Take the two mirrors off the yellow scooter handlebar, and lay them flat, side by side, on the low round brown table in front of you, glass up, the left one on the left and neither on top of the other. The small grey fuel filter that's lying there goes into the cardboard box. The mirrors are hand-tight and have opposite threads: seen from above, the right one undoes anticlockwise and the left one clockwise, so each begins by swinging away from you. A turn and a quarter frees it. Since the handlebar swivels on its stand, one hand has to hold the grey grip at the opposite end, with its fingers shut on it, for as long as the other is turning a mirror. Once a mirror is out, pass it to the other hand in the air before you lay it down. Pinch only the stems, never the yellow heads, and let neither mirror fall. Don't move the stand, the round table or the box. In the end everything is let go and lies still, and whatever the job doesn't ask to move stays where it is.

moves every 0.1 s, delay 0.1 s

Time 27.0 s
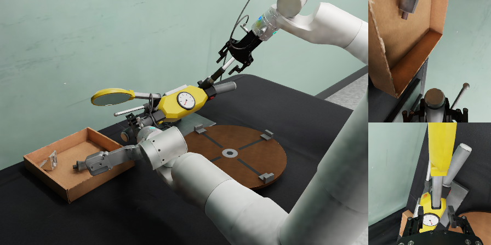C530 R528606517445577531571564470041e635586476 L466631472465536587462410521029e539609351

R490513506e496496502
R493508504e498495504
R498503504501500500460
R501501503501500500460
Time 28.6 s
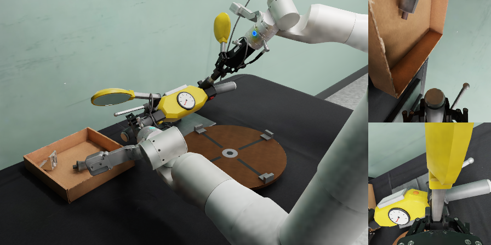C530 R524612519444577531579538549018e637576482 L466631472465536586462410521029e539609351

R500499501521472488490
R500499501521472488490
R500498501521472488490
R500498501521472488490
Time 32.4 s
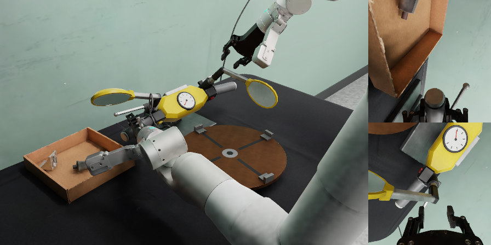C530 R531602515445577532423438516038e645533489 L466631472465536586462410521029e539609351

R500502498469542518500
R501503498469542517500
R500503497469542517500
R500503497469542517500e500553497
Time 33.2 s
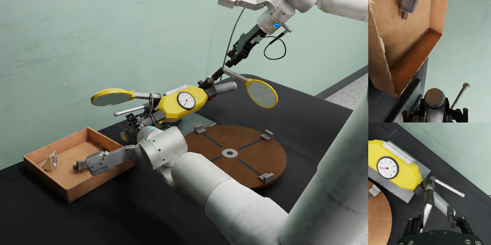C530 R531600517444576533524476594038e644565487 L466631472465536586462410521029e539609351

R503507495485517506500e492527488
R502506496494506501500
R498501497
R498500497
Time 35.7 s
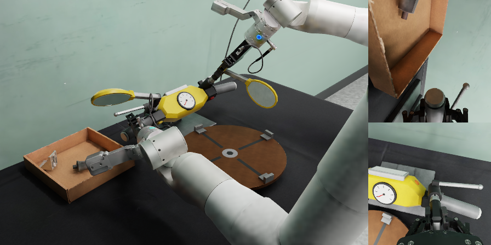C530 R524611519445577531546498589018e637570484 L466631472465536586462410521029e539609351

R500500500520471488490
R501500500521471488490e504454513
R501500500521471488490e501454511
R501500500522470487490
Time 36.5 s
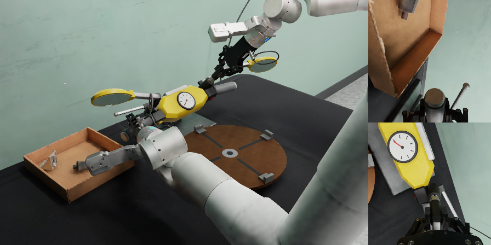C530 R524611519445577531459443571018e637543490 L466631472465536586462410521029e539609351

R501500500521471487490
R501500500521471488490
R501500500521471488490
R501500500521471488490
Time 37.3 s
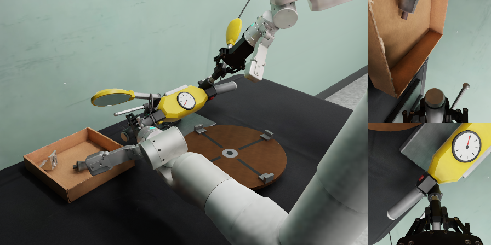C530 R524611519445578531417452471018e633529488 L466631472465536586462410521029e539609351

R500500500526463485490
R500500500528461484490
R500500500529460483490e495492497
R500500500530458483490e497496498
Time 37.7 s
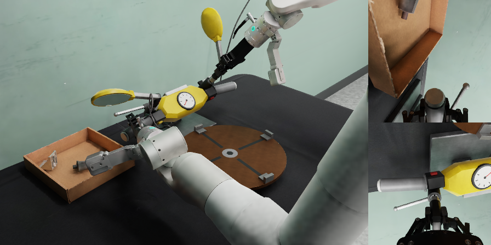C530 R524611519446578531444495417018e630523486 L466631472465536586462410521029e539609351

R500500500529458483490
R500500499529458483490
R503495497517476490490e504497500
R507491496504494497490e516506505
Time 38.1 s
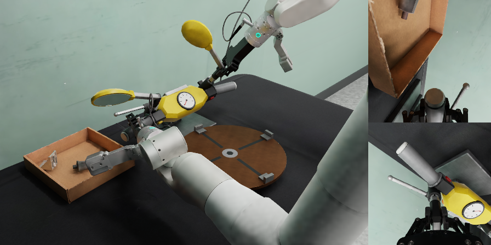C530 R525610519446578531493533406018e629519484 L466631472465536586462410521029e539609351

R510486494
R512483492
R511484493
R508486496e518504503
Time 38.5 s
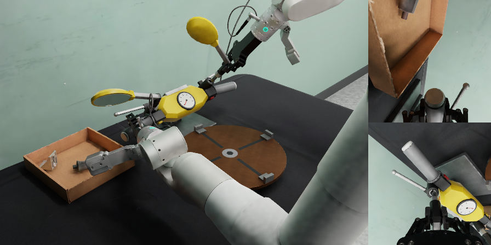C530 R529605515446578531496534406018e635520486 L466631472465536586462410521029e539609351

R504491499e512507503
R501497499
hold
hold
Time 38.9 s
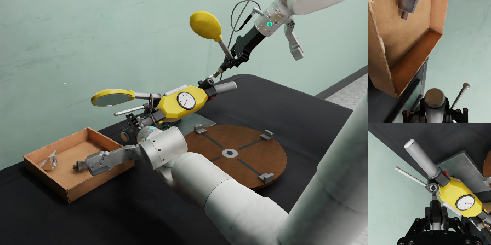C530 R530602515446578531496534406018e640522487 L466631472465536586462410521029e539609351

hold
R500501500487516510490 L501500500500501500531
R500501500475532519490 L501500500500501500531
R501502500469536521490 L499500499500500500526
R501502499468535521490 L496497498501499500508
R501501500469533520490 L502492485500500502500
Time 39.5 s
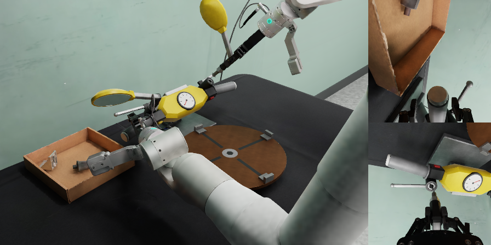C530 R530602515439574529452494413018e645528489 L468632472466536587462410523058e539609350

R501502499469531518490 L508486473499502503500e502504470
R501502500479520512490 L506490477e500502474
R501502500478521513490e511520501 L511491482498504506500
R500501499469529517490 L518488482497507509500
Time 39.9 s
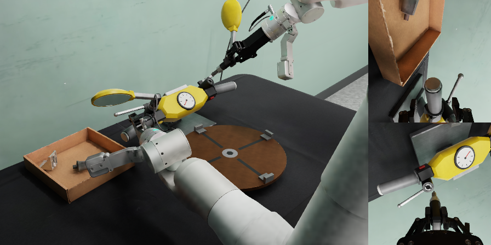C530 R530602515432569526429447453018e651537489 L471627464467536587467409525058e539610341

R501502499463531518490 L525487485496509511500
R501502500463530518490 L528487491496509512500
R500501501462530518490 L533486496496510512500
R501502500461530518490 L533486497496511512500
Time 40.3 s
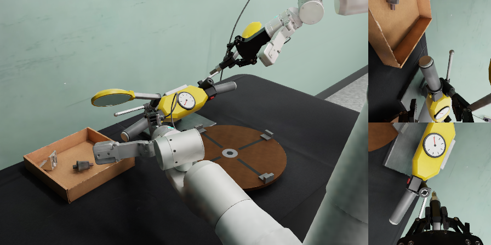C530 R530602515426564522438423514018e656545489 L480622460472536589483407532058e540610333

R501502500461529517490 L533485498496511512494
R501503500460527516490 L533486498496510512494
R501502500459526516490 L534485498496510512495
R502502502459526515490e509527493 L534486498496510512500
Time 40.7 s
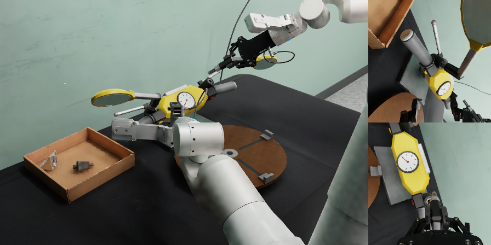C530 R529601514419555518481446582018e660554487 L495616459479538590507409540053e538609327

R502503502458525514490e508527492 L534485498496510512500
R501503501456524515490 L534486498496510512500
R501503502456523514490 L533485498496510512500
R501503501455522513490 L533485498496510512500
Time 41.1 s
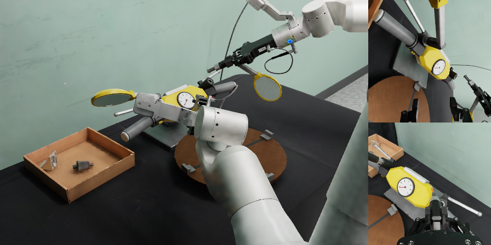C530 R529601514414549515516499599018e663562485 L506612458484540590525413543052e536607324

R500502500455521512490 L533483498496510512494
R500502500454520512490 L533483499496511512494
R500502501454519512490 L533483499497511512494
R500503501454518511490 L532483499497510512500
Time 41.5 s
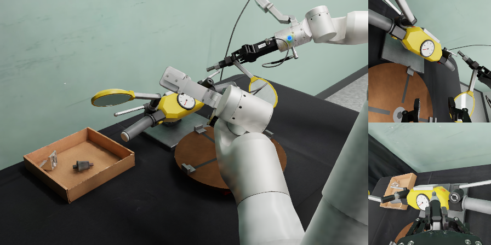C530 R529601515409540510538570560018e664570482 L521606457491544589547423543046e533606324

R499506485473510506490e503519490 L529485499497509511500
R498509471493503502490e505515490 L526485500498508510500
R496508463 L521488500498507508500
R496509464 L518492504498507508500
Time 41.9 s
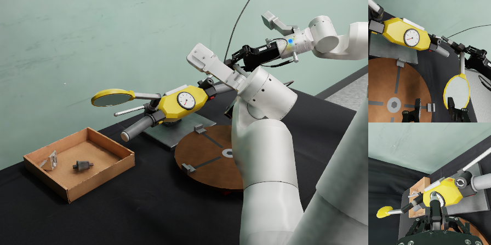C530 R529603508408537510538584539018e666575479 L531602456494548588561432541045e530606327

R497509464 L515495508498507508500
R498509465 L513496508498506508500
R499505478 L506497505499503505500
R498504483 L503500507500503504493
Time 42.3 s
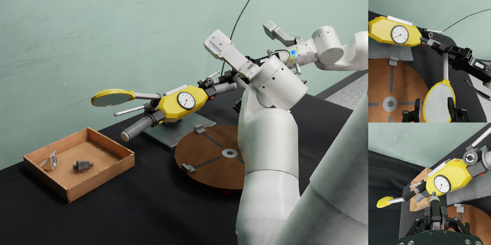C530 R528606495408537510538584539018e667577477 L537600458496550586571440538045e527605332

R498504483 L501503509499504504493
R498505479 L502503509499504504500
R498505483 L501502508499503503500
R498503486 L501502507499502503500
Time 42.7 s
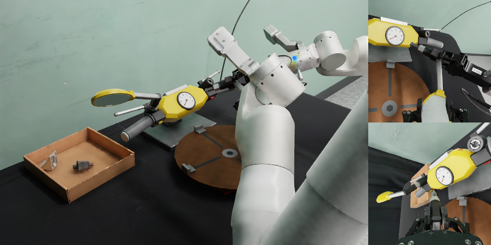C530 R528607490408537510538584539018e668578476 L537602461498551586575444535038e526605335

R499502489 L501500505
R499502491 L501500504500502502500
R499503491 L500501505
R498503490 L499502505500501502500
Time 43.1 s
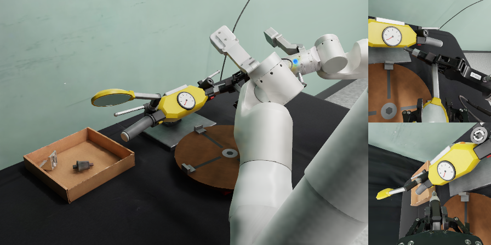C530 R527608487408537510538584539018e668579476 L537603463498552585577447534038e525605337

R498502490 L500502505499502502500
R499501493 L501500504
R500501496 L500498503
R500501498
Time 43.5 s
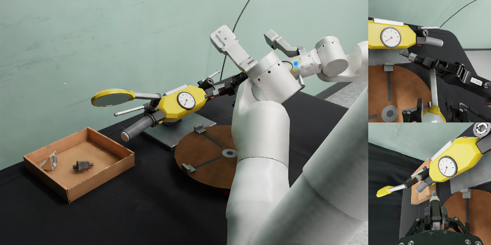C530 R527608484408537510538584539018e667579475 L537604464499553585579448533038e524604338

R499501498
R499501498
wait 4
L499504507500500500495
L498507512499500499495
L498508512
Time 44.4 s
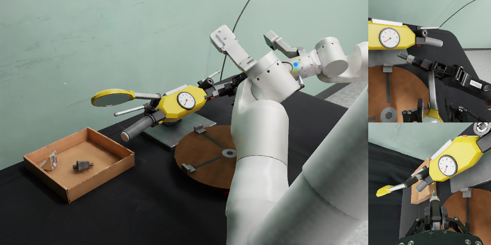C530 R527608484408537510538584539018e667580475 L537605466499553585579448533035e524604340

L499505511
L499504509499500499500
L499502505
L498502504
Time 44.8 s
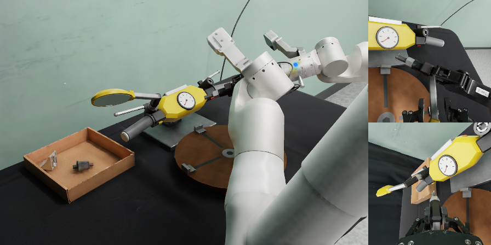C530 R527608484408537510538584539018e667580475 L537607470500554584578448534033e525604343

L499503505
L499503507
L500503507
L499502505
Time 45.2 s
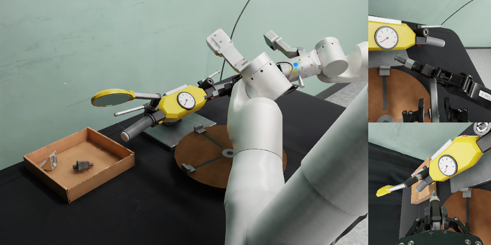C530 R527608484408537510538584539018e667580475 L537608472500555584578448534033e525604344

L500500502500500500466
L499499501501500500466
L500499500501500500478
L500499500500500500487
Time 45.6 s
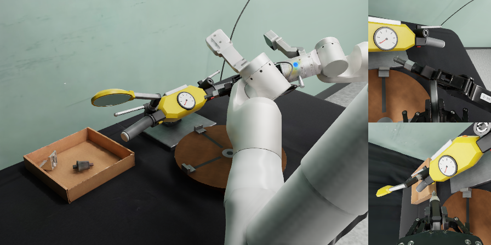C530 R527608484408537510538584539018e667580475 L536609473500554584578448534013e525604345

L500499500500499500487
L500499500500500500488
hold
hold
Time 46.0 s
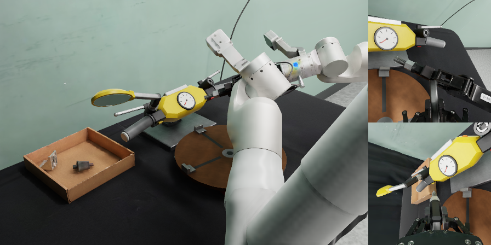C530 R527608484408537510538584539018e667580475 L536609473500555584578448534013e525604345

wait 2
R500500500500500500524
R500500500500500500524
R500500500500500500521
R500500500500500500505
hold
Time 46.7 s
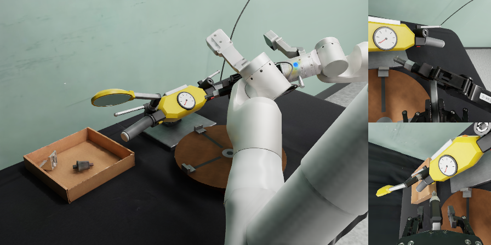C530 R527608484408537510538584539041e668579475 L537609473500554584578448534013e525604345

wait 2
R515495501499501500509
R529490502497502501509
R533490505497503500506
R531496511494506501507 L502509500496499504490
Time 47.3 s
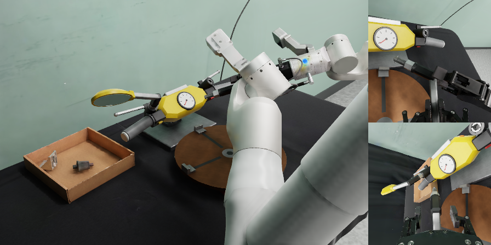C530 R535605484408537510538586535050e675575474 L537608473500554584578448534013e525604346

R531498518491509502506 L504518501493499508490
R522502514494506500500 L508513502495501505490
R511507520494507501500 L507513501495500505490
R505512529490509503500e501512493 L506516501493499507490
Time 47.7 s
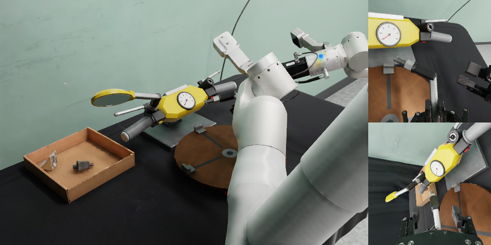C530 R543604489408535514538590523055e682570473 L537613473494560580582457539013e526604348

R505513526492508502500e500514493 L509514502494501505490
R501514524492507502500 L507512502495501505490
R497517528490508502500 L504514501494499507490
R497517530491508502500 L507515502494500506490
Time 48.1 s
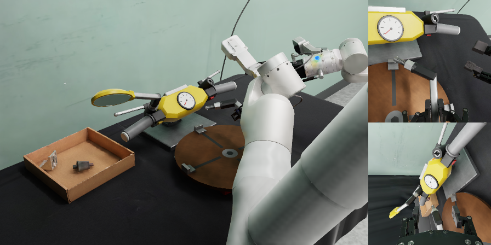C530 R544610499408535520537593507055e681574471 L538619473488566574585468543013e527605353

R496515530491508503500e488527490 L508514502494500506490
R496515533490509503500e485532487 L506516501493500507490
R497517530490509502500 L508514502494500506490
R497517530491509502500 L506514502494500506490e514503511
